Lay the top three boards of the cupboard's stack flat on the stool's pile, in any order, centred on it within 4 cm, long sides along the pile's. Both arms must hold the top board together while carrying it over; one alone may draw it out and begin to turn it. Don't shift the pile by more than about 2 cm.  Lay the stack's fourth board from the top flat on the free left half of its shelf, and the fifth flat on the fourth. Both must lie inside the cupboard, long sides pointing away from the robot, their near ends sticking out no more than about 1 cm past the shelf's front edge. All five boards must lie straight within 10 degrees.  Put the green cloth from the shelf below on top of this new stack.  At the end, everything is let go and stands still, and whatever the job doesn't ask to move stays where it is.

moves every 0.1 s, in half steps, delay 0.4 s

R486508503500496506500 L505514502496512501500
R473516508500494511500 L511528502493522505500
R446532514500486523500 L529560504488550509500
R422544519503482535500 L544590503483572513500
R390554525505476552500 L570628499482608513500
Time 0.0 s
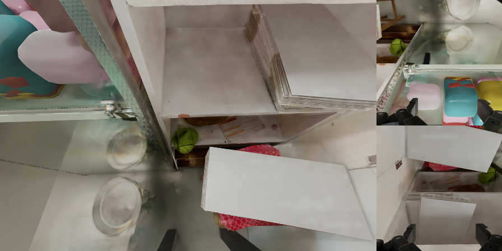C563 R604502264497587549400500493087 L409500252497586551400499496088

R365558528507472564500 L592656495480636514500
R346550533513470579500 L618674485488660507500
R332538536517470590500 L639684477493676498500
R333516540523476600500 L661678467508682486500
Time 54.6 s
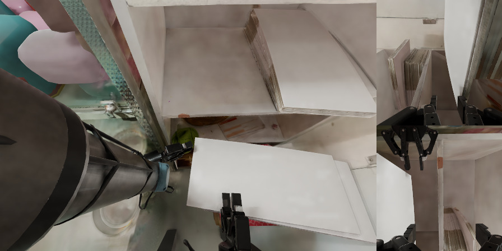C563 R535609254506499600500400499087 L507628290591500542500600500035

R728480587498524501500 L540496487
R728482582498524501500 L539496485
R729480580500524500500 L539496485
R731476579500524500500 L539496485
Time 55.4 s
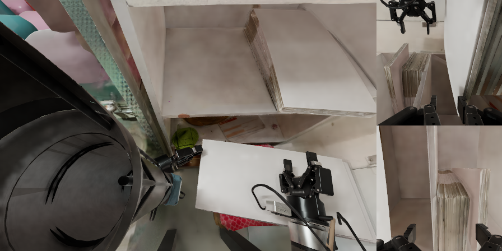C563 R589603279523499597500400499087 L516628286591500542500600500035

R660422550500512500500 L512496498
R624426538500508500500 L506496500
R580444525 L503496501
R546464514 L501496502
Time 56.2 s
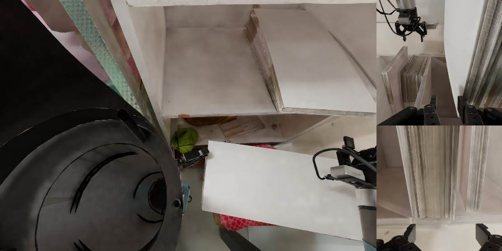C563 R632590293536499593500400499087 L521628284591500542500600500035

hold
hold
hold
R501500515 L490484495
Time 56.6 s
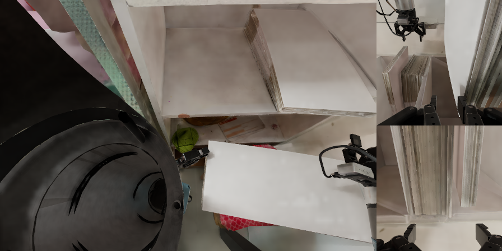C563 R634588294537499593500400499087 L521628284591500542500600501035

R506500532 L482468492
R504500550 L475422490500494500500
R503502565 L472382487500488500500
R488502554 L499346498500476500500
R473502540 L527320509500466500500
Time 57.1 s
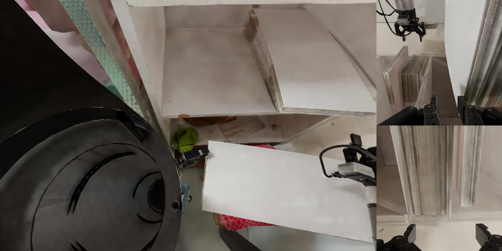C563 R635588295537499593500400499087 L521627284591500542500600501035

R458502525 L568316526500456500500
R447502514 L600320537500450500500
R443504509 L624332556500450500500
R440504506 L640346571498450501500
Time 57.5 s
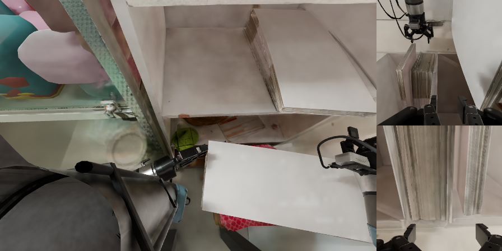C563 R635588301537499593500400499087 L518615284588500547500600501035

R438504505 L647370587498458501500
R438502505 L648388602498466501500
R439502504 L626418595500476500500
R441502503 L603442585500484500500
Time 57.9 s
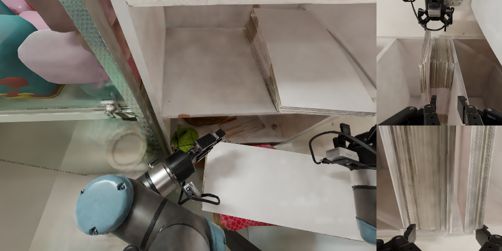C563 R629588303537499593500400499087 L529593289578500563500600501035

R456502502 L570464559500492500500
R470502501 L544480537
R483504500 L525492520
R491504499 L514498510
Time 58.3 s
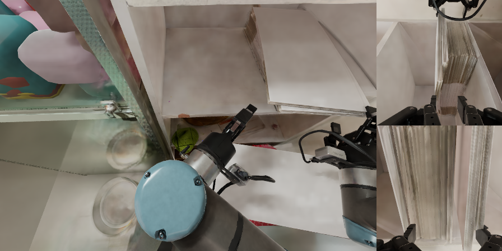C563 R623588304537499593500400499087 L544580299568500573499600500035

R496504500 L508500503
R497502499 L504502500
hold
hold
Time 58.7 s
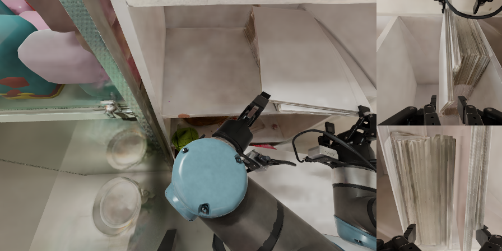C563 R618588304537499593500400499087 L552576306565500576499600500035

hold
hold
hold
L505500507
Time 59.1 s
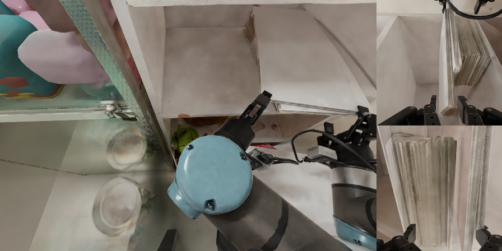C563 R618588304537499593500400499087 L553576306565500576499600500035

L513500517
L527500531
L541498544
L541498546
L541498544
L530498534500500500466
L521500522500500500466
L511500513500500500466
L507500508
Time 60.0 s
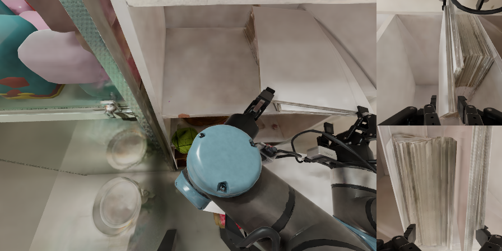C563 R618588304536499593500400499087 L557576311565500576499600500035

L501486504500500500476
L499472503500498500488
L472448500500496500488
L448424498502494499488
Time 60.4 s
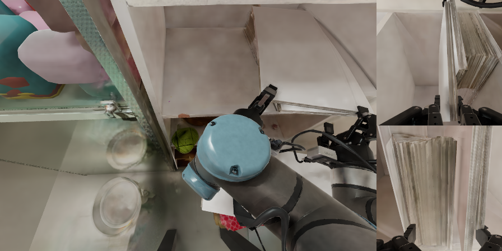C563 R618588304537499593500400499087 L560576314565500576499600500019

R497500482 L400420495502490499490
R497500463 L356426493500486500490
R481494432500496500500 L321444491500482500490
R465488408500494500500 L300458491500480500490
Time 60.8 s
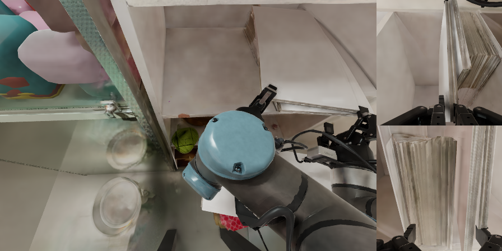C563 R618588304537499593500400499087 L559574314565501576499600500013

R434476418500488500482 L288478489502480499490
R408468432500484500482 L281492487502480499490
R387460466500480500464 L282510485502480499490
R373456493500478500464 L282522485502480499490
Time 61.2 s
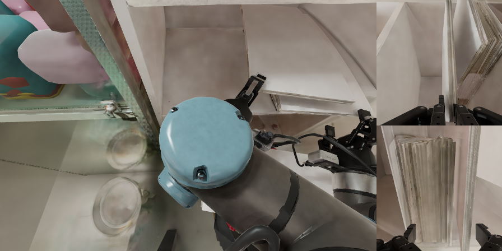C563 R617588300536499593500400499087 L544565313561501579499600500013

R391462516500482500460 L307548483502482499490
R414470533500484500465 L333568484502484499490
R443478530500490500477 L381602485502488499490
R466486524500494500482 L420628486500492500490
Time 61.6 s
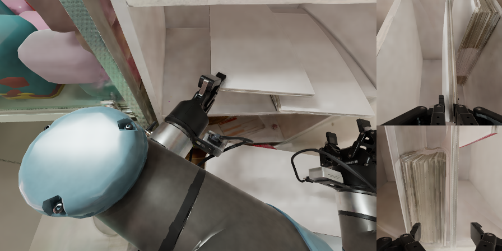C563 R608584292531499595500400499072 L519565312554501584499600500013

R482492513500496500494 L457642489
R490496508 L482648492
R495498504 L498626494
R497500503 L505602496
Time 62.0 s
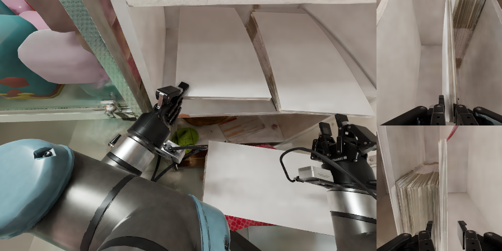C563 R597580294524499597500400499037 L498573310548500588499600500013

L506568498
L506540498
L504520499
L502508499
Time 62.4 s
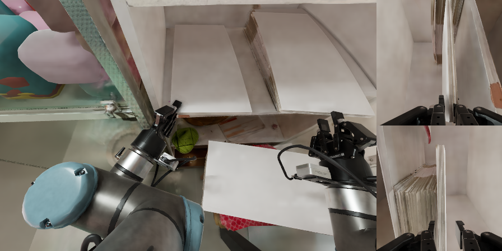C563 R595580296523499597500400499034 L495590309547501588499600500013

hold
hold
hold
hold
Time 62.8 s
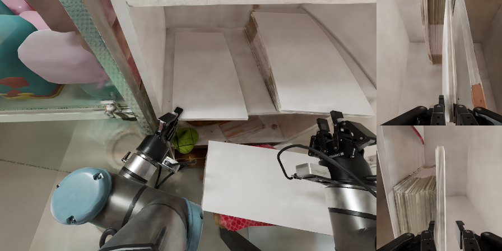C563 R595580296523499597500400499034 L495596309547501588499600500013

hold
hold
hold
hold
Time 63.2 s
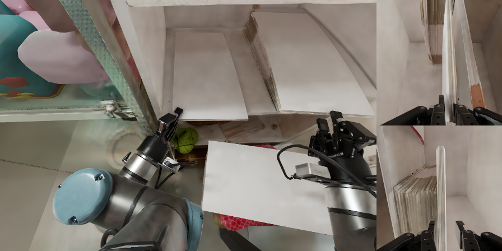C563 R595580296523499597500400499034 L495597309547501588499600500013

R504500509 L500512500500498500490
R506500521 L501524497500496500490
R510500543 L503538497
R515500563 L502552495500494500490
R514500565 L502552495
R513500563 L501550497
R510500548500500500466 L501538497500498500522
R506498532500500500466 L499526498500500500522
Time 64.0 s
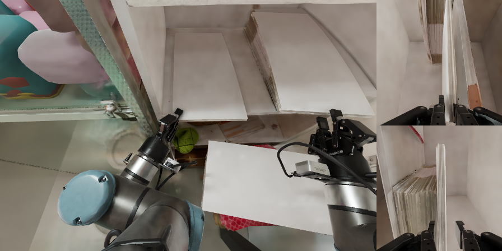C563 R596580298523499597500400499034 L496599309546500589499600500013

R503500518500500500466 L493516481500500500522
R500500511 L485510465500500500522
R498494505500498500479 L478502438498500501518
R497490503500498500487 L474498416
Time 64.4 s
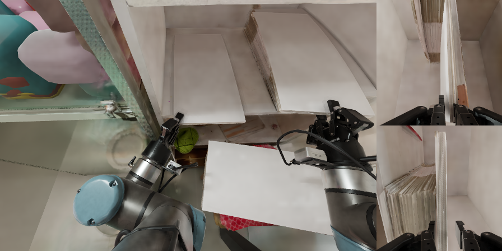C563 R597580305523499597500400499034 L496604309544500590499600501013

R496484501500498500487 L496486416
R496478501500500500487 L518474425
R491468504 L547466450
R483462506500498500490 L569460474
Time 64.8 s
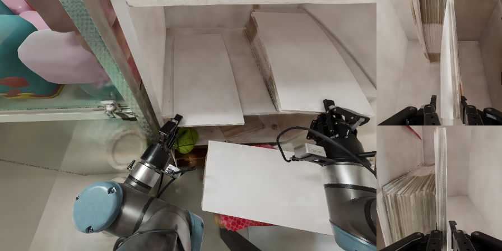C563 R598580307523499597500400499013 L495605306545499590499600501035

R475456507 L563468502
R471454509 L552478523
R457456512 L534488534
R446460514502496499490 L524494540
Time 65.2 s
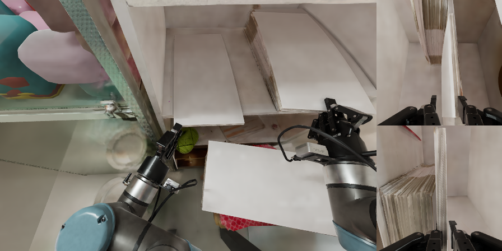C563 R597578307523500597500400499013 L496602296544500590499600500035

R434464517 L516498541
R426466520502494499490 L511500541
R428472519502494499490 L509502541
R432478517502494499490 L507504540
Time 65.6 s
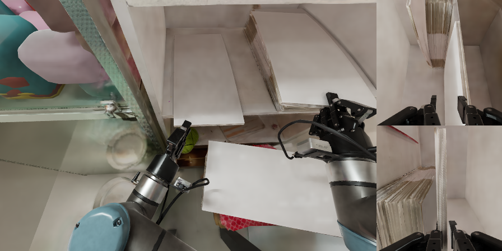C563 R594573308522500598500400500013 L503599298544500590499600500035

R435484516 L507506540
R439488515500496500490 L507506540
R449494513 L507506540
R457496512 L507506540
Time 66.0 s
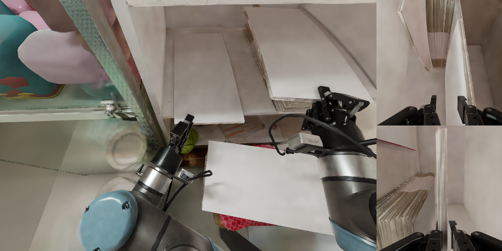C563 R586570310520500598500400500013 L504598303544500590499600501035

R465496509500496500490 L507506540
R471496509 L506506538
R479496506 L502506529
R487496505 L501506519
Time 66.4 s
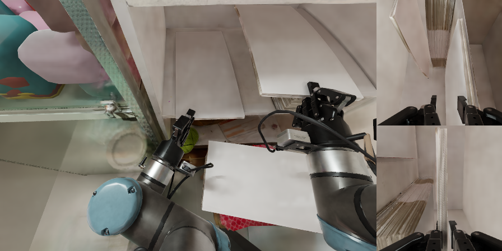C563 R579569312519500598500400500013 L505598308544500590499600501035

R491498504 L500506511
R494498502 L500506504
R496498501 L499506503
L498506501
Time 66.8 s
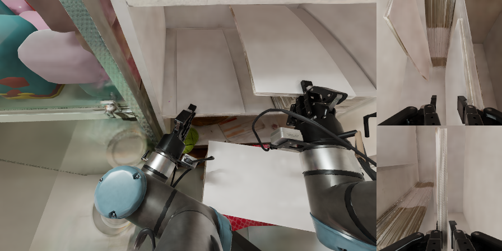C563 R575568312517500598500400500013 L506598312544500590499600501035

R498496501 L497506499
L499504498
hold
hold
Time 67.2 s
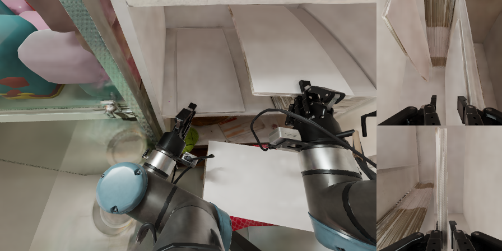C563 R574569313517500599500400500013 L506598313544500590499600501035

hold
hold
hold
hold
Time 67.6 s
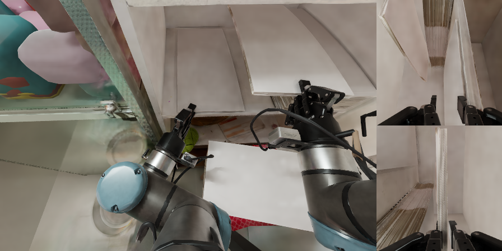C563 R574568313517500599500400500013 L506599313544501590499600500035

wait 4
R489502500 L489498483
R476502498 L480500465
R444502498500498500490 L452508424500506500500
R414504499500496500490 L427518387500512500500
R375508496500492500490 L396536358500522500500
R344510495500490500490 L375552340500530500500
R319516492500490500490 L364568340500536500500
R302522492500490500490 L359578344500540500500
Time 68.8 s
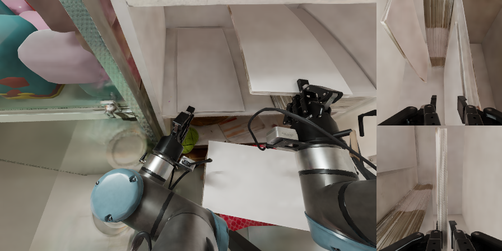C563 R572568313517499599500400499013 L504599309545500589499600500035

R306534491500490500490 L380572370500534500500
R314544490500490500490 L401562397500530500500
R349562491498492501490 L433544431500520500500
R384576493 L458528458500512500500
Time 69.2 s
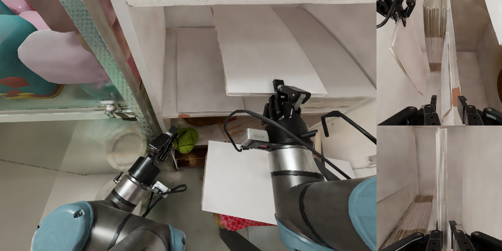C563 R555569313513499599500400499013 L490604292555500584499600501035

R419604495 L478516476500506500500
R443628496 L489510487
R463638497 L493506494
R478642498 L497504497
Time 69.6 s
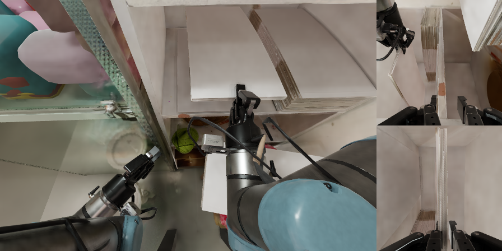C563 R533573312509499600500400499013 L478611279565500576499600501035

R488622496
R495602498
R497578497
R497560499
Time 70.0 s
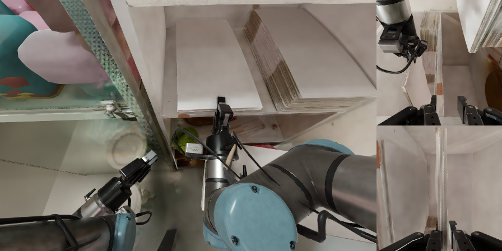C563 R525587311508500600501400499013 L476613277566500575499600501035

R499542498499500498520
R499528498499500498520
R498518479499500498521
R496510461499500498521
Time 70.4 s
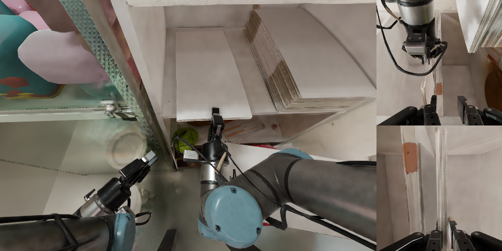C563 R524599311508499600501400499013 L476613277566500575499600501035

R495502431500500500514
R495498408
R499478413
R501462425
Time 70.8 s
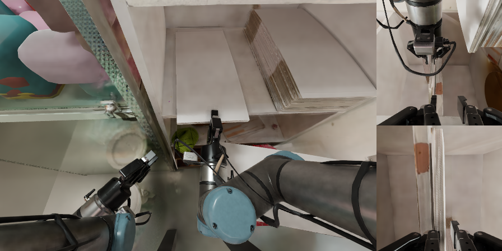C563 R524602311508499600500400499026 L476613277566500575499600501035

R505460462
R504464494
R503476518
R501488532
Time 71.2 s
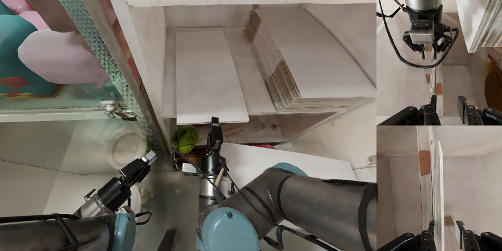C563 R523602302509499600500400499034 L476613277566500575499600501035

R500494539
R499498541
R499500541
R499504541
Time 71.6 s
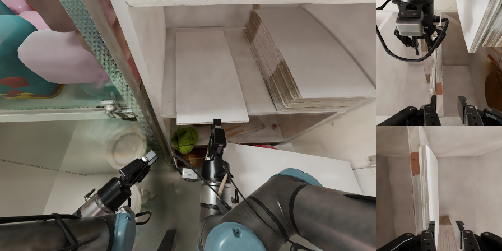C563 R523597300508499600501400499034 L476613277566500575499600501035

R499506541
R499508541
R500508540
R500508540
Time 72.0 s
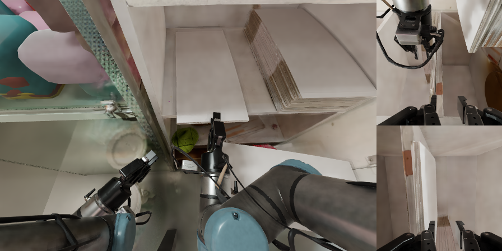C563 R523596305508498600501400498034 L476613277566500575499600501035

R500508539
R500508539
R500508528
R501508519
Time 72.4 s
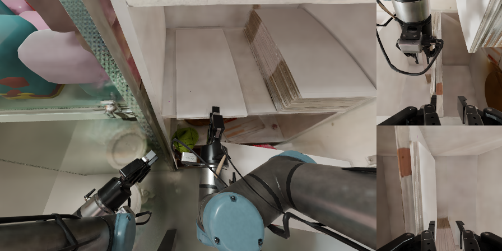C563 R523596309508498600501400498034 L476613277566500575499600501035

R502508510
R501508504
R500508500
R501508497
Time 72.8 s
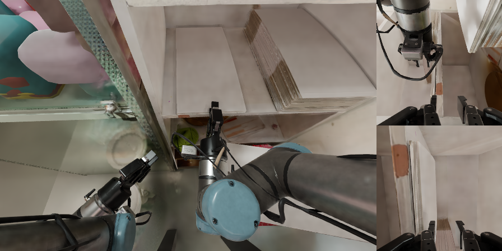C563 R523596314508498600501400498034 L476613277566500575499600501035

R501506497
R500504496
R500504496
R501502497
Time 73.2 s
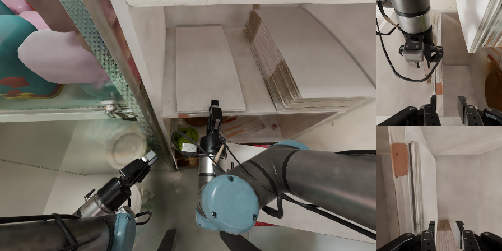C563 R523596316508499600501400499034 L476613277566500575499600501035

R501502497
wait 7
R501500480 L500514504494498502500
R504498464 L500528511491494505500
R527488432 L500564523482486513515
R549476404500502500500 L500594534474480521515
R595468391500504500500 L504622544465472526530
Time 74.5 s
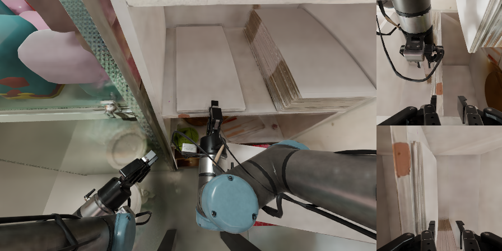C563 R523597315508499600500400499034 L476613277566500575499600501035

R633464387500506500500 L508642548458468531530
R668462397502508499500 L515654550452466531537
R690462408503510501500 L523660549450464532530
R706462422503510501500 L537658546447464531530
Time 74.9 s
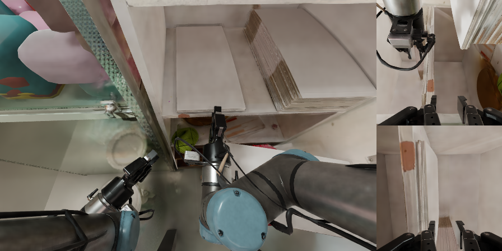C563 R526596308509500600500400500034 L476619279562507578495600494039

R714462433503510501500 L549656544447462529523
R718462443502510499500 L564650540446462527515
R721464450502510499500 L577646539445462525508
R709466459502508499500 L582640546452466520500
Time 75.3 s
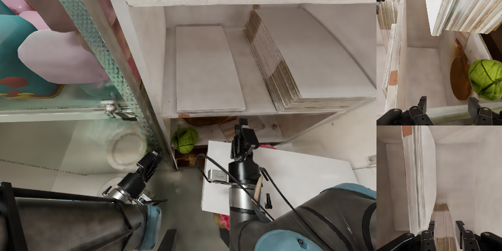C563 R545593296512500599500400500034 L477637285549529582485596474069

R699468465500508500500 L583636554458470518500
R661472473500506500500 L566612554468478512500
R629478479 L552592553479486508500
R584484485 L534562538487492505500
